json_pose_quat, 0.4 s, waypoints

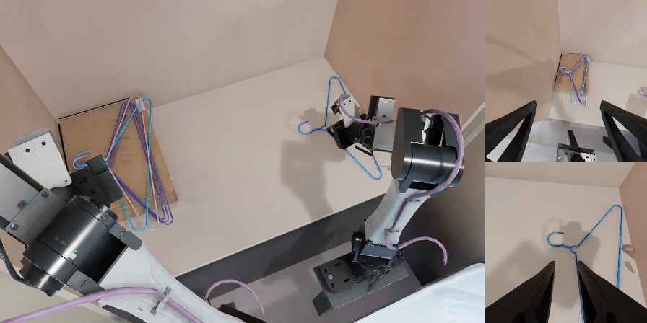R 373 -340 85, 74 11 -67, 15 -99 0, 32. L 218 299 458, 76 11 -64, 15 -99 1, 89. Camera -110 143 945, 47 -19 -86, -37 -93 0
{"right": {"position": [0.373, -0.340, 0.085], "rotation": [0.029, -0.910, -0.069, -0.408], "gripper": 0.032}, "left": {"position": [0.218, 0.299, 0.458], "rotation": [0.028, -0.903, -0.072, -0.423], "gripper": 0.089}}

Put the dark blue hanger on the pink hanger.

{"right": {"position": [0.374, -0.362, 0.038], "rotation": [0.050, -0.905, -0.093, -0.413]}, "left": {"rotation": [0.027, -0.903, -0.071, -0.423], "gripper": 0.090}}
